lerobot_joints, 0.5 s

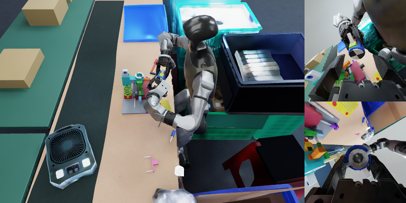R joints -36 -57 4 -43 -48 -63 27, 172 -8 200, 17 85 -49, -80 42 44, 46. L joints -37 62 -33 -7 -47 -31 -75, 180 38 204, -32 -94 -16, -77 35 -53, 69. Camera 260 737 948, -3 -61 -79, -100 5 0
{"right_j1.pos": -35.6, "right_j2.pos": -57.2, "right_j3.pos": 3.9, "right_j4.pos": -42.7, "right_j5.pos": -48.2, "right_j6.pos": -63.4, "right_j7.pos": 27.1, "right_grip.pos": 56, "left_j1.pos": -36.9, "left_j2.pos": 61.5, "left_j3.pos": -32.8, "left_j4.pos": -7.2, "left_j5.pos": -46.7, "left_j6.pos": -30.9, "left_j7.pos": -74.9, "left_grip.pos": 84}

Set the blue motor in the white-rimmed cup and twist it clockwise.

{"right_j1.pos": -35.6, "right_j2.pos": -57.2, "right_j3.pos": 3.9, "right_j4.pos": -42.7, "right_j5.pos": -48.2, "right_j6.pos": -63.4, "right_j7.pos": 27.1, "right_grip.pos": 2, "left_j1.pos": -39.3, "left_j2.pos": 62.6, "left_j3.pos": -34.2, "left_j4.pos": -7.7, "left_j5.pos": -45.8, "left_j6.pos": -31.8, "left_j7.pos": -72.7, "left_grip.pos": 85}
